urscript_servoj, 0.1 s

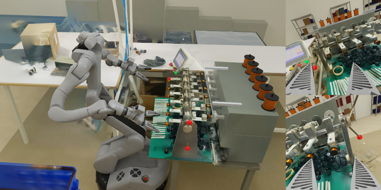R joints -129 -40 20 -144 71 -27 -26, 485 -262 238, 88 15 -44, 1 -95 -31, 119. L joints 167 45 -24 -165 -26 18 33, 372 255 312, 94 -2 -33, -12 -95 -29, 119. Camera 515 -1549 1341, -9 82 -56, 99 11 0
servoj([-2.2500, -0.7005, 0.3423, -2.5145, 1.2380, -0.4668, -0.4591]) # right
rq_move(2) # right
servoj([2.9129, 0.7790, -0.4191, -2.8877, -0.4475, 0.3227, 0.5774]) # left
rq_move(2) # left

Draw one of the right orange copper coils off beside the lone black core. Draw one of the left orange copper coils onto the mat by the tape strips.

servoj([-2.2363, -0.7059, 0.3367, -2.5067, 1.2431, -0.4688, -0.4626]) # right
rq_move(14) # right
servoj([2.7995, 0.8149, -0.3266, -2.8980, -0.5047, 0.3883, 0.6390]) # left
rq_move(4) # left
